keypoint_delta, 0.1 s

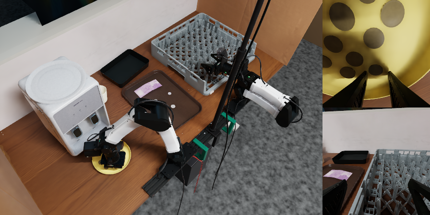R 259 946 1023, -78 8 63, 63 2 78, 93. L -202 1114 488, 2 100 -1, 100 -2 -7, 32. Camera 1134, 1 80 60, 100 -1 0

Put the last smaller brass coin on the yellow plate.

R500500500500500499499500500 L502477502474503500483495499
